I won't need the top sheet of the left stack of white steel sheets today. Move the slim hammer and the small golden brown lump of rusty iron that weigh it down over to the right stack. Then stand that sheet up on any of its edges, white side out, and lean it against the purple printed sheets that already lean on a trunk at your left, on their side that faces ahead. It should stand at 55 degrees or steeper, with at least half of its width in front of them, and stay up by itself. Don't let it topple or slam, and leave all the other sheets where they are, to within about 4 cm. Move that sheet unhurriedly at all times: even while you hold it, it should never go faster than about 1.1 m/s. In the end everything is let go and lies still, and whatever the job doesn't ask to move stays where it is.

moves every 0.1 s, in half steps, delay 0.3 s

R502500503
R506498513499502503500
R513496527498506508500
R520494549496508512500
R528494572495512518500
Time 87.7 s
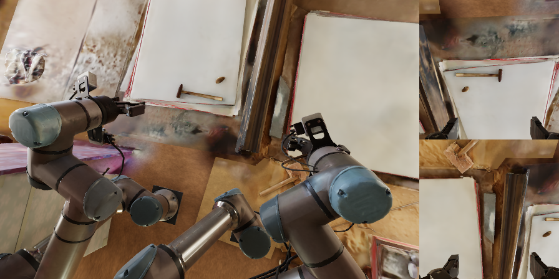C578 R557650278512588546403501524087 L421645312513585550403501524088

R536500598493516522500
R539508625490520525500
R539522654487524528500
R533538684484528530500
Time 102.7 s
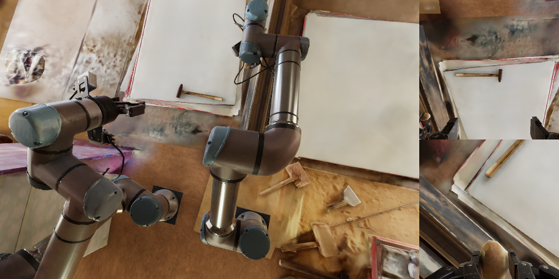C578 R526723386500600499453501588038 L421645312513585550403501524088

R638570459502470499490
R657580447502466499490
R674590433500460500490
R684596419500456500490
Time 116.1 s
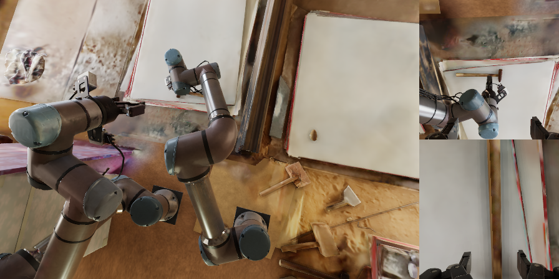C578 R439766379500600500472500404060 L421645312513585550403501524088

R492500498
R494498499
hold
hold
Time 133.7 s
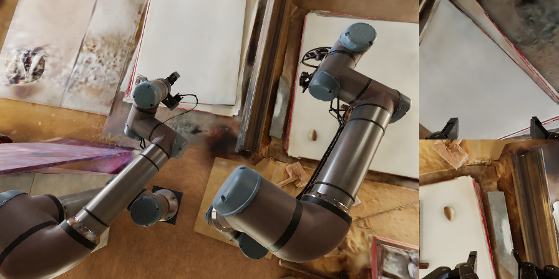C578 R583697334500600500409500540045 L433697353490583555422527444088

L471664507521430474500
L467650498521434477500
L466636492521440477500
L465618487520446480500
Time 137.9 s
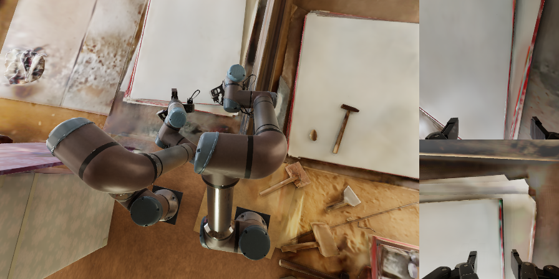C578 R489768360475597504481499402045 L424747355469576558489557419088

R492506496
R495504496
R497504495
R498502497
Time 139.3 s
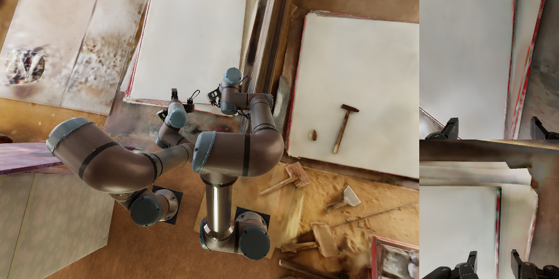C578 R485771359474597503487500401041 L424747355469576558489557419088

R503508501
R504508499
R504508499
R504508499
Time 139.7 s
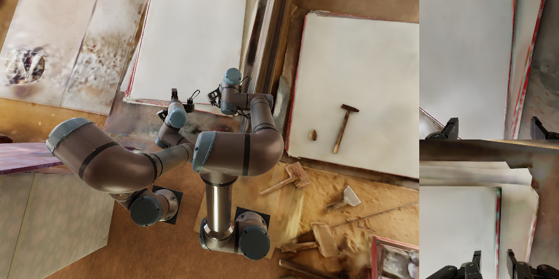C578 R485772359474597503487500401035 L424747355469576558489557419088

R504508499
R504508499
R506508501
R506508501
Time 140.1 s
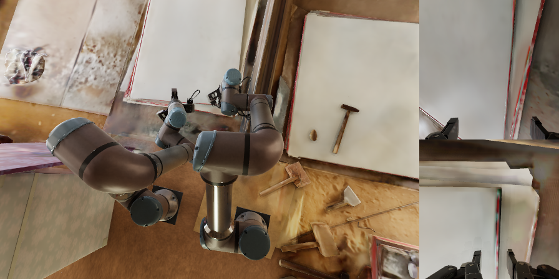C578 R486773359474597503487500401035 L424747355469576558489557419088

R506508501
R504508499
R504508499
R504508499
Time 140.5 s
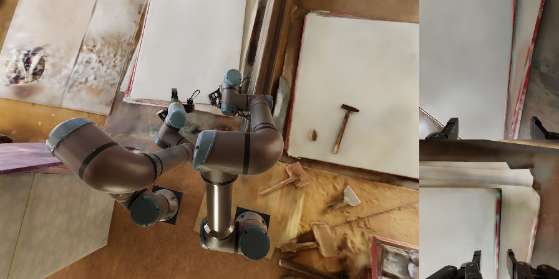C578 R486774359474597503487500401035 L424747355469576558489557419088

R504508499
R503508501
R504508502
R504506502
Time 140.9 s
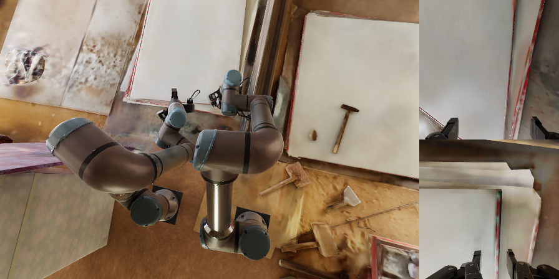C578 R486775358474597503487500401035 L424747355469576558489557419088

R504506502
R504506502
R504504502
R504504502
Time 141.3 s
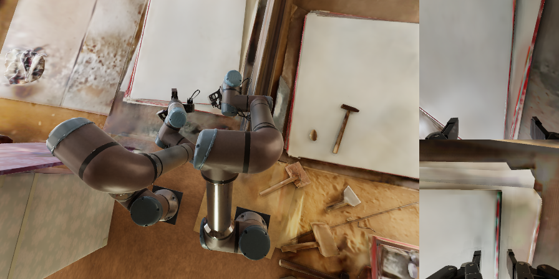C578 R486776358474597503487500401035 L424747355469576558489557419088

R504504502
R504504502
R503504501
R501506502
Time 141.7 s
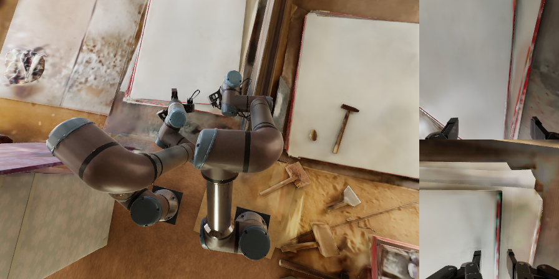C578 R486776358474597503487500401035 L424747355469576558489557419088

R501504502
R501506502
R501506502
R501504502
R501504502
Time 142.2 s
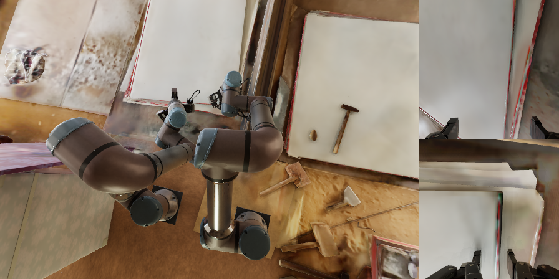C578 R486777358474597503487500401035 L424747355469576558489557419088

R501504502
hold
R501504502
R500500500
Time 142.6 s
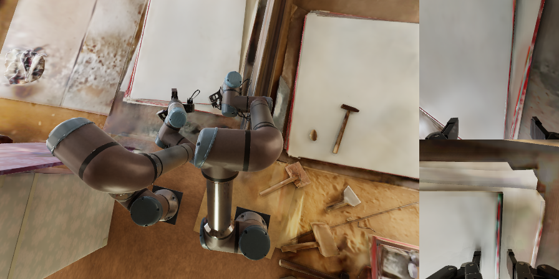C578 R486778358474597503487500401035 L424747355469576558489557419088

hold
R500498500
R501496497
R501494497
R501492497
R501490497
R501490497
R502490499
R501488502
R501490502500500500465
R501492502500500500465
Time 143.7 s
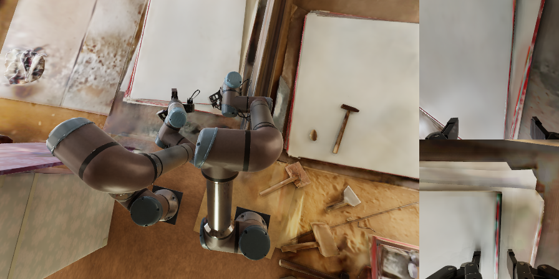C578 R486778358474597503487500401035 L424747355469576558489557419088

R501492502500500500465
R501494502
R501496502502500499479
R501498502502500499492
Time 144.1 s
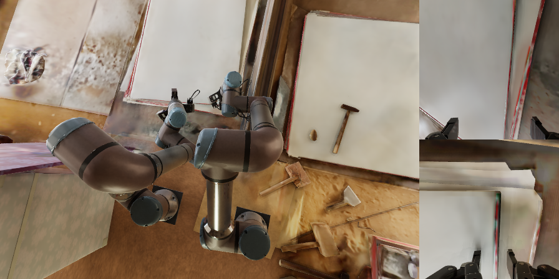C578 R486777358474597503487499401028 L424747355469576558489557419088

R501500502502500499492
R501500502500500500492
hold
hold
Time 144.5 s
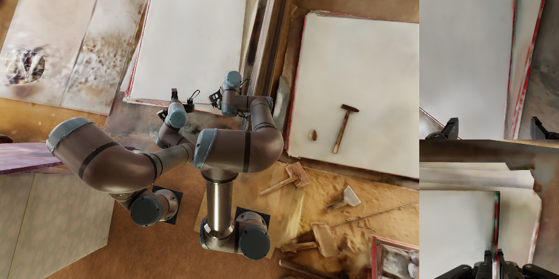C578 R486777358474597503487499401009 L424747355469576558489557419088

hold
hold
R500488500
R500472500
R500448500
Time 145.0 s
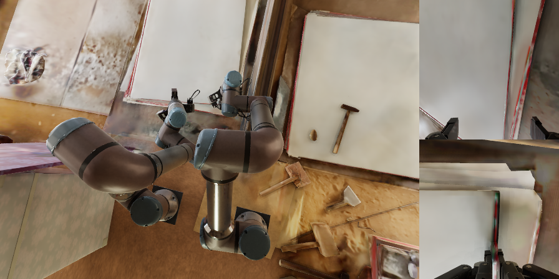C578 R486776358474597503487500401009 L424747355469576558489557419088

R500426500
R500402500
R500380500
R499362498
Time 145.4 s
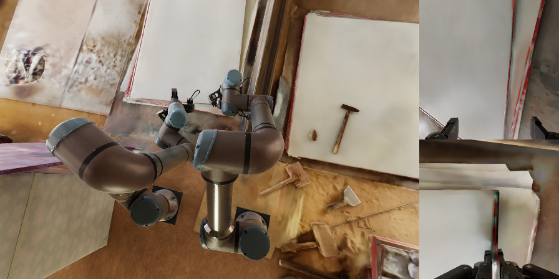C578 R486774358474597503487499401009 L424747355469576558489557419088

R499348498
R499344498
R499344498
R499358498
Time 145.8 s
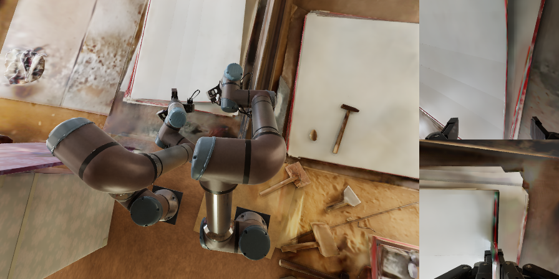C578 R486760358474597503487499401009 L424747355469576558489557419088

R500372500
R500408500
R500440500
R500466500
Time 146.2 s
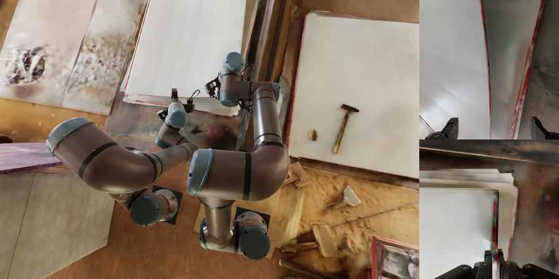C578 R486742358474597503487499401009 L424747355469576558489557419088

R500482500
R498492501
hold
hold
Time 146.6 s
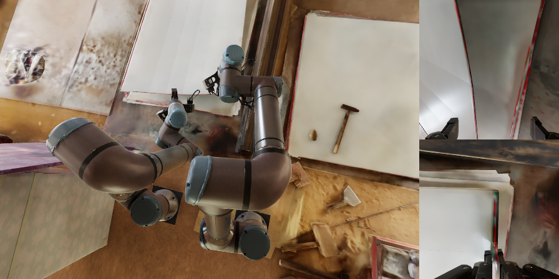C578 R486734358474597503487499401009 L424747355469576558489557419088

R500506500
R500506500
R500506500 L501500509512494504475
R500506500 L504500517522488507475
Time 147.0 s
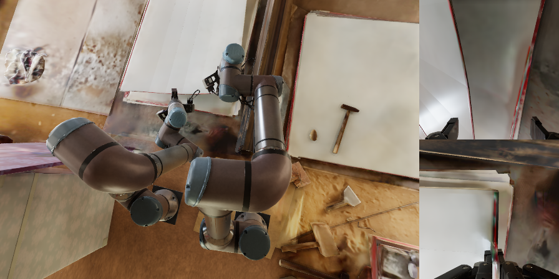C578 R486732358474597503487499401009 L424747355469576558489557419088

R499506498 L506502527534484511475
R499506498 L508502531540480514490
R499504498 L508504538544480516482
L508504541544480516500
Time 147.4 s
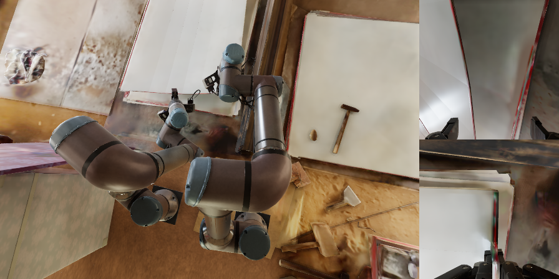C578 R486732358474597503487500401009 L424747356467573560490560421084

L506502534535484513500
L503504537528486510500
L499504539520488508500
L497506543516490506500
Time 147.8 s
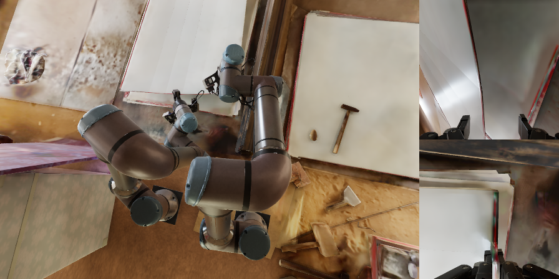C578 R486733358474597503487499401009 L425747360458560568492572431063

L494508545514490507500
L490508547513490506500
L490508547513492506500
L494506538509494503500
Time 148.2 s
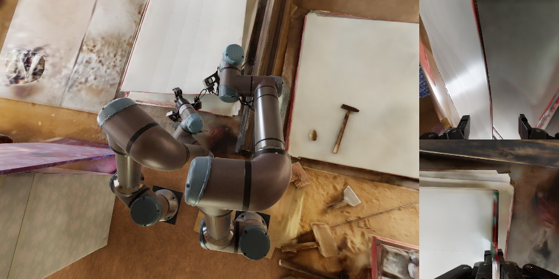C578 R486733358474597503487499401009 L425748364452551571492578438063

L495504525507496503460
L498502516504498502460
L498502508503498501460
L499500503
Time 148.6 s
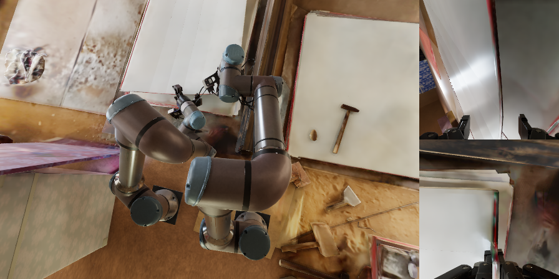C578 R486733358474597503487499401009 L424749370448547572493581442063

L499500503502500499460
L500500500500500500461
L500500500500500500476
L500500500500500500478
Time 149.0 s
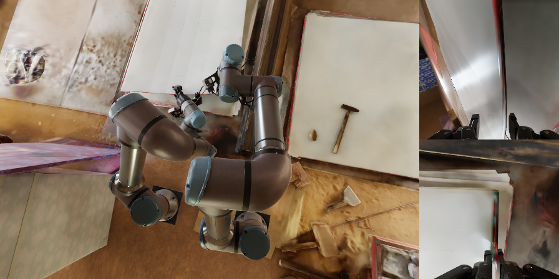C578 R486733358474597503487499401009 L424749371447545572493582443032

L500500500500500500478
L500500500500500500478
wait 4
L498486501
L497472499
L496452501
L494434502
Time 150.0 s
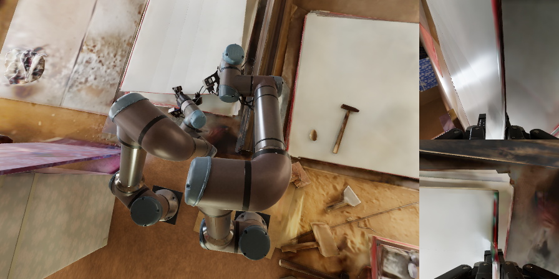C578 R486733358474597503487499401009 L424749371447545572493582443022

L493432500
L491432501
L494448502
L496466501
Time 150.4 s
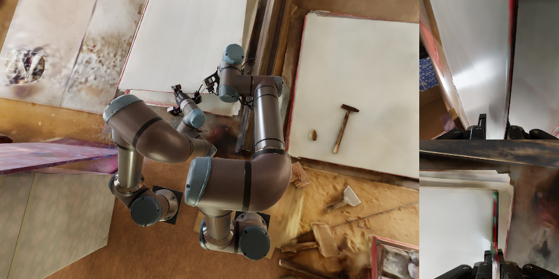C578 R486733358474597503487499401009 L423744371447545572493582443021

L497480499
L499490498
L499494498
L499496498
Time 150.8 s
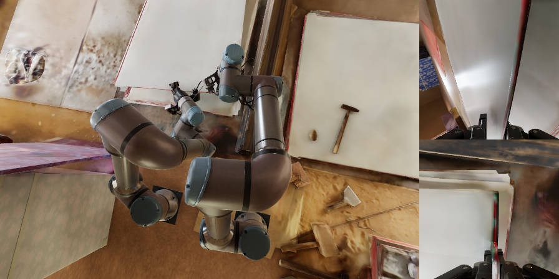C578 R486733358474597503487499401009 L423738372447545572493582443020

hold
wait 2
R500502500500500500521
R500502500500500500521
R500502500500500500521
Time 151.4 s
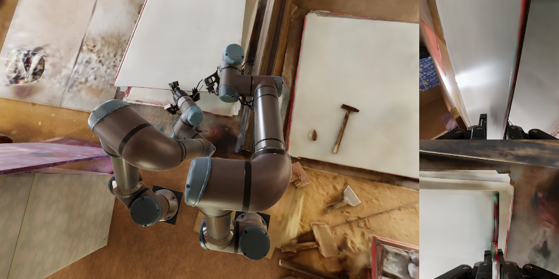C578 R486733358474597503487499401009 L423737372448545572493582443020

R500502500500500500521
R498504497500500500511
R498504497
R498504497
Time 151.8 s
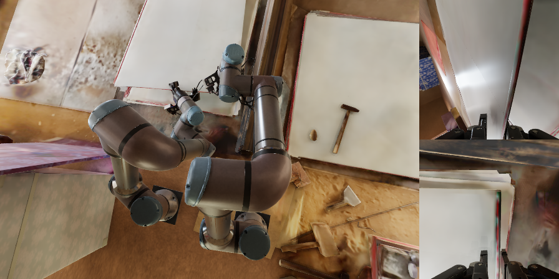C578 R486732359474597503487500401024 L423737371447545572493582443020

R499504496
hold
hold
hold
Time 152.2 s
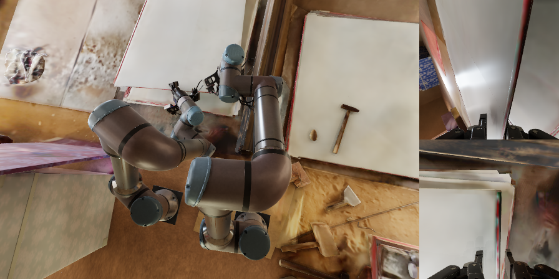C578 R486733358474597504487500401030 L423737371447545572493582443020

hold
R518454498
R534410494
R567376489500500500540
R598356488500500500540
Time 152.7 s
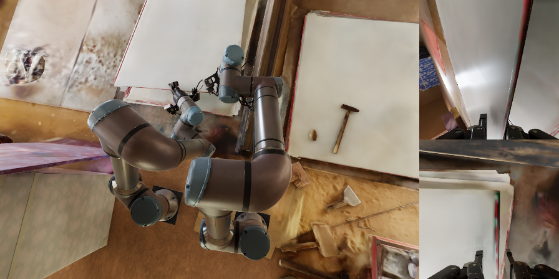C578 R486733358474597503487500401030 L423737371447545572493582443020

R584386490500500500540
R599388490500500500540
R610388489500500500540
R628378490500500500531
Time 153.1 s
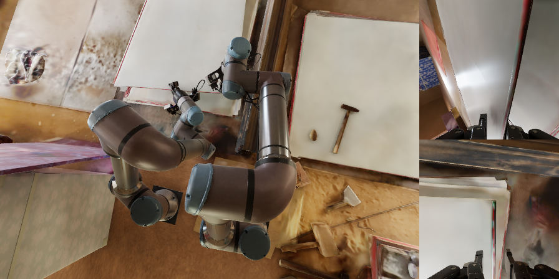C578 R492721357474597503487500401036 L423737371447545572493582443020

R605402493500500500519
R612398491500500500518
R610400492500500500506
R616396491
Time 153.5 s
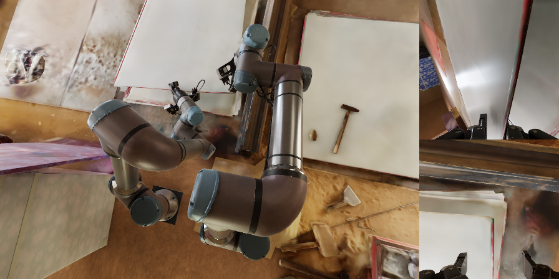C578 R505707356474597503487500401075 L423737371447545572493582443020

R591418493
R563442494
R538466496
R521482498
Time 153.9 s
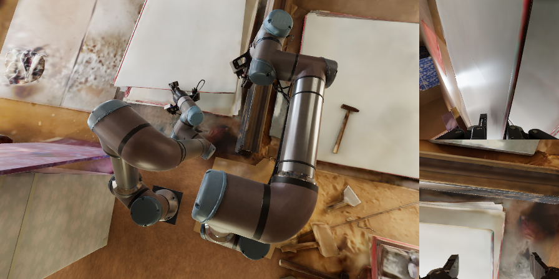C578 R518696355474597503487500401088 L423737371447545572493582443020

R512492500
R503498501
R496504501
R494506502
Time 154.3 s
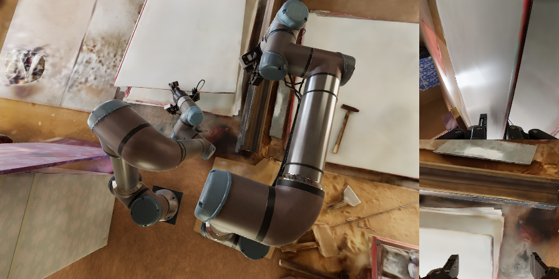C578 R524690354474597503487500401088 L423737371447545572493582443020

R493506500
R493506500
R493506500
R496504501
hold
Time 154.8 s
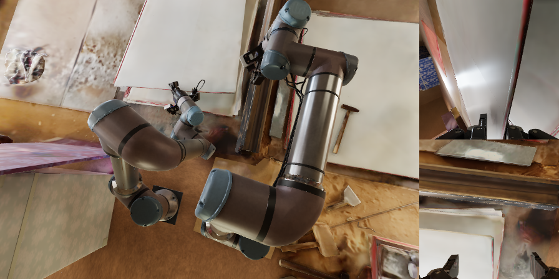C578 R525689354474597503487500401088 L423737371447545572493582443020

hold
hold
hold
L484482498
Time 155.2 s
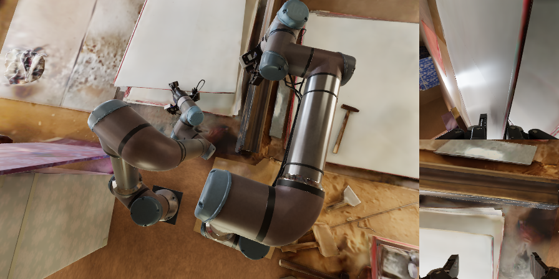C578 R524690354474597503487500401088 L423737371447545572493582443020

L469466497500502500490
L440428492500506500490
L410394487501510502490
L393368487501514502490
L411390489501512502490
L406380488500512500490
L402374490500512500490
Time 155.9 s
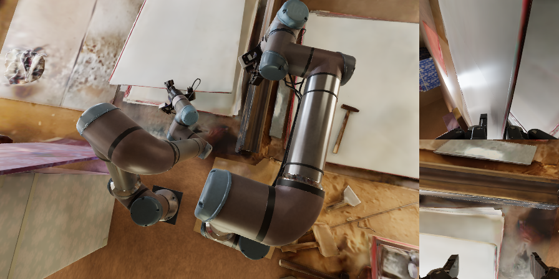C578 R524690354474597503487500401088 L417730371449546573492582443019

L392358492500512500490
L413386495500510500490
L410378497501512502490
L406370500501512502490
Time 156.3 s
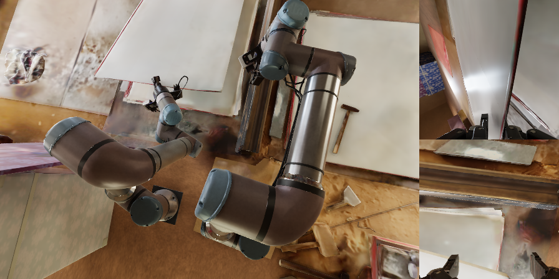C578 R524690354474597503487500401088 L405716370453546575488582443016

L397354503501514502490
L417382502502510499490
L411374503502512499490
L408366506502512499490
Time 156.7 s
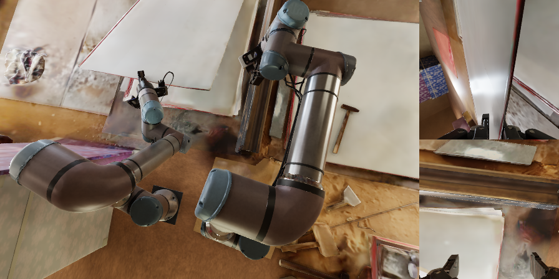C578 R524690354474597503487500401088 L394701370457546578485582444014

L400352508500514500490
L419380508501510502490
L415372508501510502490
L411364511501512502490
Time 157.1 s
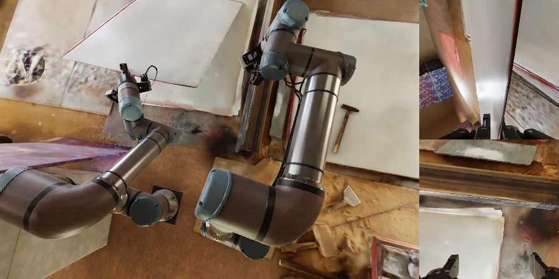C578 R524690354474597503487500401088 L383686370461546580483582445011

L402348512502514499491
L420376510502510499491
L415368508502512499491
L412362508498512501491
